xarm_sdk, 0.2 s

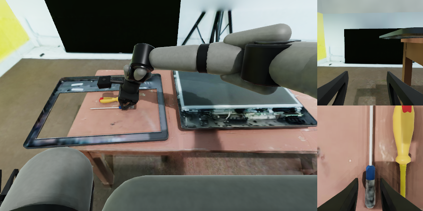R 480 191 25, -2 37 -93, 100 7 0, 29. L 246 560 -56, 95 4 32, 5 -100 -1, 51. Base. Camera 63 61 482, 67 -1 -74, 0 -100 1
right.set_servo_cartesian([480.4, 191.4, 25.1, 179.8, -21.9, 94.0])
right.set_gripper_position(273)
left.set_servo_cartesian([246.0, 559.6, -56.3, -1.8, -71.1, -175.4])
left.set_gripper_position(481)
base.move(0.0, 0.0, 0.0)

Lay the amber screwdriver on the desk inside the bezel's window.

right.set_servo_cartesian([482.0, 192.3, 59.2, 179.7, -22.0, 94.0])
right.set_gripper_position(280)
left.set_servo_cartesian([246.0, 559.6, -56.3, -1.7, -71.1, -175.5])
left.set_gripper_position(490)
